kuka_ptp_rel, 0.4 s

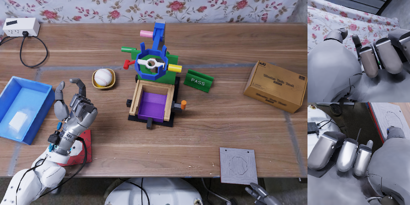R joints -118 -28 29 -120 88 -37 -11, 249 -330 2, 76 64 -11, 16 -2 99, 40, tips -50 -135 236, -47 -186 236, -19 -143 134, -1 -140 129, 18 -149 122. L joints 61 43 23 -87 -135 26 -36, 538 243 265, 43 10 90, 41 -91 -10, 13, tips -55 153 223, -54 174 223, -29 149 127, -8 150 123, 8 157 114. Camera 149 -4 863, 46 -1 -89, -4 -100 -1

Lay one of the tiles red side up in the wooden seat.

R: PTP_REL {A1 0.03, A2 2.45, A3 -1.16, A4 -1.91, A5 0.24, A6 1.53, A7 -2.97}
R: GRIP(25.3)
R: SET_thumb({thumb_x 3.3, thumb_y -7.0, thumb_z -1.8})
R: SET_index({index_x 2.5, index_y 6.7, index_z -1.6})
L: GRIP(15.0)
